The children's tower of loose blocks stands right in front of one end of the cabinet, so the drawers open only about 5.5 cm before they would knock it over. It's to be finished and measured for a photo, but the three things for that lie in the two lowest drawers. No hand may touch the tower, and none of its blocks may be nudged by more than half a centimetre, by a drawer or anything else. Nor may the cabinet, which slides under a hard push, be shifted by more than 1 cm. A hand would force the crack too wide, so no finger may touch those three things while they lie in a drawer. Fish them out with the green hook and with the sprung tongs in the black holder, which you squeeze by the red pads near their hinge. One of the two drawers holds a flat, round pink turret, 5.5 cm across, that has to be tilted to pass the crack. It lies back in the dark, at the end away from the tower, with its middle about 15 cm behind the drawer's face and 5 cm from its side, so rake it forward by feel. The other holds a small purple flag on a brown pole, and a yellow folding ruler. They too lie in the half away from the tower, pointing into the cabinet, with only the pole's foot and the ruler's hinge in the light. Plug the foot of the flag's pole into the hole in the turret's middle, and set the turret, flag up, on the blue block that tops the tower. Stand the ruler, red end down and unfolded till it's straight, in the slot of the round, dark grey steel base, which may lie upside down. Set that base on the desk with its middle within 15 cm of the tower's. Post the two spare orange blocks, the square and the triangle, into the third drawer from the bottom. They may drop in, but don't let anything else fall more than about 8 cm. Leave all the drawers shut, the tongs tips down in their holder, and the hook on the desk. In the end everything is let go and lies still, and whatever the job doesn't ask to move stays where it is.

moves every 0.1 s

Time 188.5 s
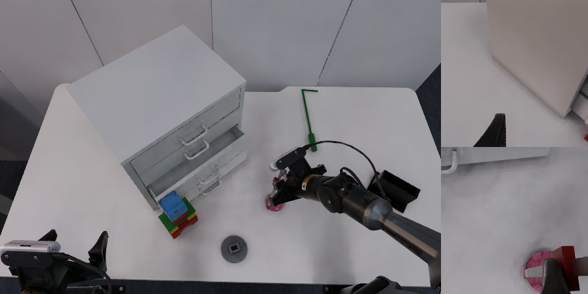C561 R542686329472585544584499554038 L430651287504551586600499496099

R502495499
R502484497
R503476496500500500500
R502468498
R501475500
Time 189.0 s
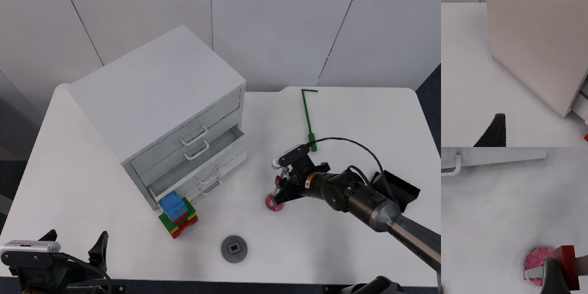C561 R543680328473586544584499554038 L430651287504551586600499496099

R500485500
R500492500
R500493501
R499493501
R499493501
R499493501
R499493501
R499493501
R499493501
R499494501
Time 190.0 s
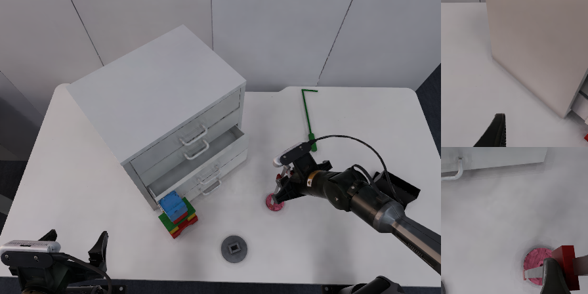C561 R543678328473585544584499554038 L430651287504551586600499496099

R499496501
R500498500
hold
hold
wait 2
R503485499504501503493 L508502499498506500500
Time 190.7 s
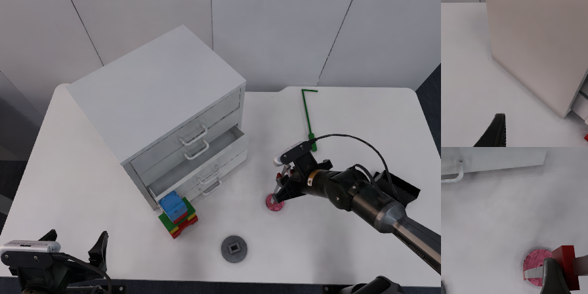C561 R543677329472585545584499554037 L430651287504551586600499496099

R506470498509503505493 L516503498497513500500
R507468497510503506500 L519504497496514500500
R520477501509508505500 L522505496495517501500
R533486505507513503500 L524506495495519501500
R530492505505512502500 L520505495496516501500
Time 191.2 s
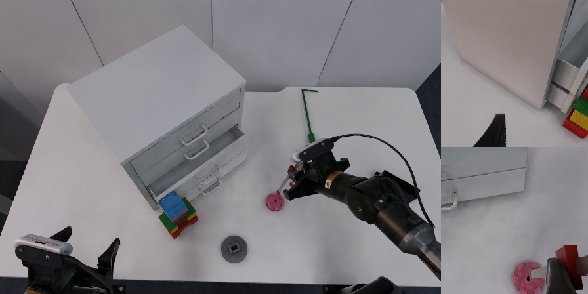C561 R549666329471577557589499546033 L437652286521554582597500475099

R532491508506513502500 L521505495496516500500
R536490510507514502500 L523506495495518501500
R531492509507512502500 L519505495495516501500
R533491510507512502500 L520506495496516501500
R536490510508514502500 L522506495496518500500
